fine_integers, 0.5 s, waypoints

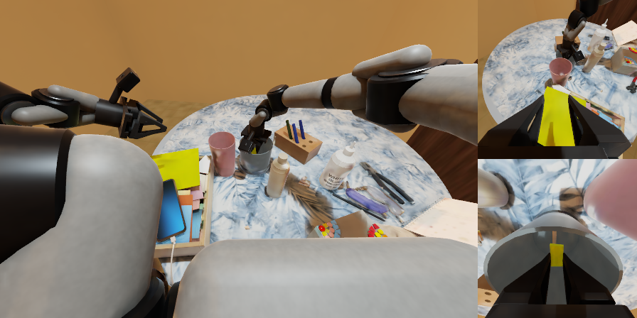R 554 -1 87, 0 -1 -100, 47 88 0, 20. L 445 282 291, 43 -69 -58, -85 -53 0, 41. Base. Camera 66 61 540, 69 1 -72, -1 -100 -2
55388,-76,8654,7557,30481,-85,1981,44459,28204,29064,21438,-11924,11134,4150,0,0,0

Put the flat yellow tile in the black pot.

55234,-128,5459,7610,30503,-145,1457,44457,28217,29070,21437,-11948,11139,4145,-8,-3,4
